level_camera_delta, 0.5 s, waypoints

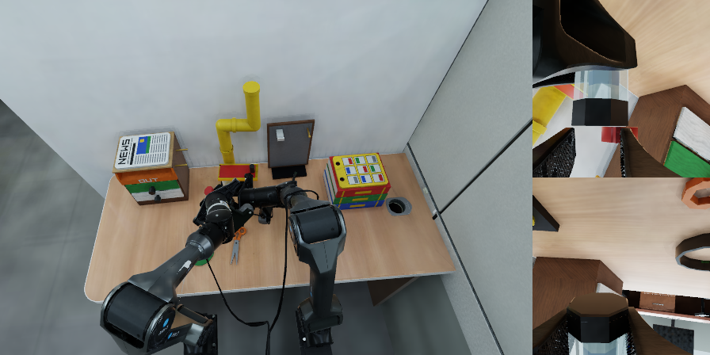R -138 821 459, -82 53 21, -16 14 -98, 36. L -165 763 452, -23 61 75, -71 42 -56, 33. Camera 916, -2 83 55, 100 2 0

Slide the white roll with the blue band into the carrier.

R501499500501500500464 L498490495500500500501
